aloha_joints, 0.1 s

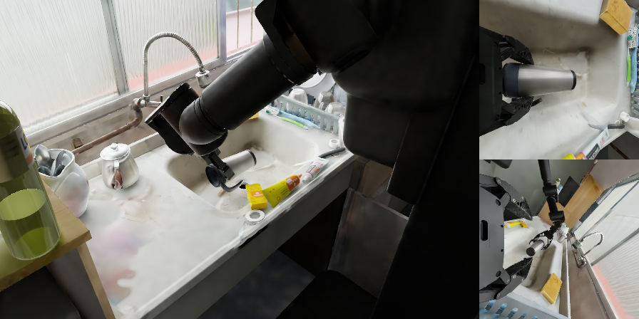R joints -2 -43 -7 -92 -40 53 73, 404 -262 315, 26 92 -29, 59 -39 -70, 95. L joints -46 24 -74 -64 4 18 -55, 420 37 69, -13 -46 -88, -99 12 9, 74. Camera -278 683 817, 57 -58 -58, -71 -70 0
[-0.809, 0.418, -1.287, -1.110, 0.074, 0.313, -0.967, 0.79, -0.036, -0.751, -0.131, -1.603, -0.702, 0.929, 1.272, 1.00]

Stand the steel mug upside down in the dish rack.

[-0.876, 0.366, -1.215, -1.041, 0.200, 0.378, -1.129, 0.35, -0.250, -0.732, 0.002, -1.469, -0.716, 0.974, 1.383, 1.00]
